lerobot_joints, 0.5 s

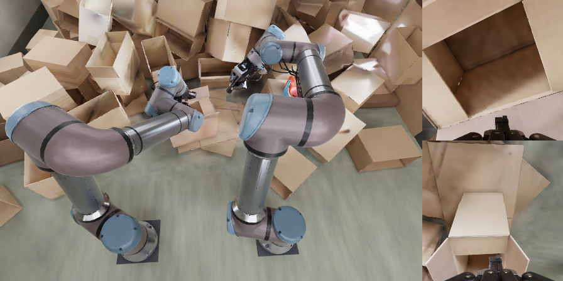R joints 78 -69 82 -85 -59 -122, 604 -135 345, -16 57 -81, -97 -26 1, 0. L joints 56 -76 111 -151 -81 -21, 623 75 285, 46 -11 -88, 18 98 -3, 0. Camera -133 -23 1119, 52 -1 -86, -5 -100 -1
{"right_j1.pos": 77.6, "right_j2.pos": -68.6, "right_j3.pos": 81.9, "right_j4.pos": -84.8, "right_j5.pos": -59.1, "right_j6.pos": -121.8, "right_grip.pos": 0, "left_j1.pos": 56.1, "left_j2.pos": -75.9, "left_j3.pos": 110.8, "left_j4.pos": -150.9, "left_j5.pos": -80.9, "left_j6.pos": -21.2, "left_grip.pos": 1}

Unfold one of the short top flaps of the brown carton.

{"right_j1.pos": 77.6, "right_j2.pos": -68.7, "right_j3.pos": 81.3, "right_j4.pos": -84.8, "right_j5.pos": -59.7, "right_j6.pos": -121.4, "right_grip.pos": 0, "left_j1.pos": 59.3, "left_j2.pos": -75.9, "left_j3.pos": 115.1, "left_j4.pos": -159.3, "left_j5.pos": -94.3, "left_j6.pos": 3.9, "left_grip.pos": 0}
